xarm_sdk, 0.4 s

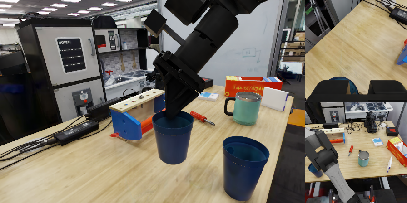R 409 330 195, 48 45 -75, 61 -79 -7, 4. Camera 238 587 342, 61 -71 -36, -77 -64 -5
arm.set_servo_cartesian([409.5, 329.7, 195.1, -174.3, -40.9, 34.3])
arm.set_gripper_position(48)

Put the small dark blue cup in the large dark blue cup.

arm.set_servo_cartesian([364.2, 279.2, 217.5, -174.2, -41.7, 30.4])
arm.set_gripper_position(0)
